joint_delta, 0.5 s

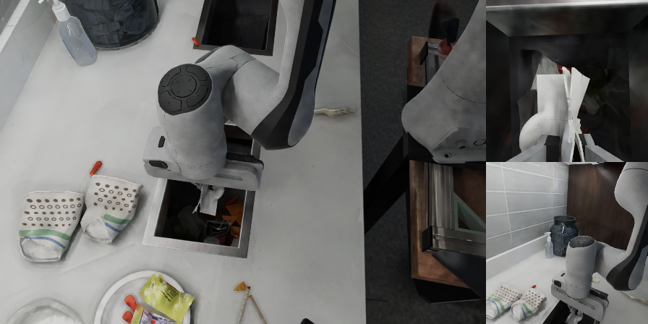R joints -8 36 28 -133 -47 158 14, 432 218 13, -2 0 -100, 100 2 -2, 8. Camera 312 501 667, 8 -46 -88, -98 -18 0

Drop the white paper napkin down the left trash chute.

R513504485505483512499496
